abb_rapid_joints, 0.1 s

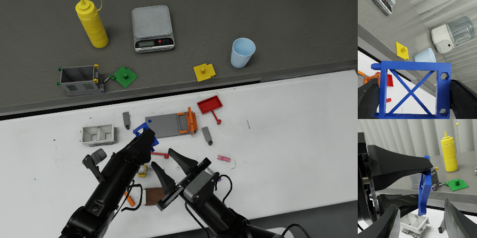R joints 61 85 -37 35 -49 -10, 286 19 251, 81 58 -2, 56 -79 -26, 43. L joints -36 76 -41 -1 -21 -61, 343 64 255, 82 -54 -20, -12 -50 86, 66. Camera 161 1 794, 38 -5 -92, -14 -99 0
T_ROB_R: MoveAbsJ [60.5,85.4,-37.2,34.5,-48.8,-10.2], vmax, fine, tool0;
T_ROB_R: g_MoveTo 42.7;
T_ROB_L: MoveAbsJ [-35.9,76.2,-40.6,-1.5,-21.3,-61.0], vmax, fine, tool0;
T_ROB_L: g_MoveTo 66.3;

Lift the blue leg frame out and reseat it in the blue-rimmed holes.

T_ROB_R: MoveAbsJ [60.5,84.9,-37.2,33.7,-49.2,-9.9], vmax, fine, tool0;
T_ROB_R: g_MoveTo 41.9;
T_ROB_L: MoveAbsJ [-37.0,76.0,-39.3,-4.3,-26.5,-60.3], vmax, fine, tool0;
T_ROB_L: g_MoveTo 26.1;
